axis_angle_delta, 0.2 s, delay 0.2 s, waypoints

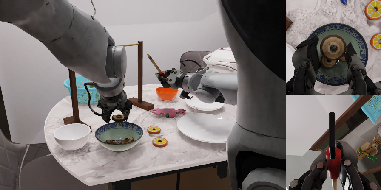R 490 -128 165, 100 5 -1, -4 74 -67, 7. L 383 159 97, 38 -41 -83, -72 -70 1, 44. Camera -193 560 407, 71 -63 -32, -66 -75 0

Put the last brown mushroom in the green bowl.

right position: 0.1 0.0 0.1; rotation: -0.70 0.70 -0.12 0.2; gripper: 0.0
left position: -0.1 0.3 -3.1; rotation: 0.91 0.20 0.36 1.2; gripper: 3.3
